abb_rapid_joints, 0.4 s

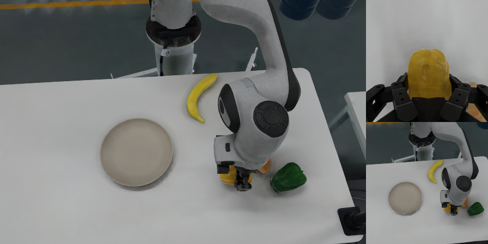R joints 4 44 2 -88 -4 132 63, 705 59 51, 0 -3 -100, -98 19 0, 58. Camera 930 -149 859, -46 10 -88, 19 98 1
MoveAbsJ [3.7,44.1,1.7,-87.7,-3.9,131.6,63.2], vmax, fine, tool0;
g_MoveTo 58.0;

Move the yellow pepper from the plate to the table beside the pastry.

MoveAbsJ [3.0,46.9,2.4,-86.7,-2.2,133.3,63.4], vmax, fine, tool0;
g_MoveTo 18.0;
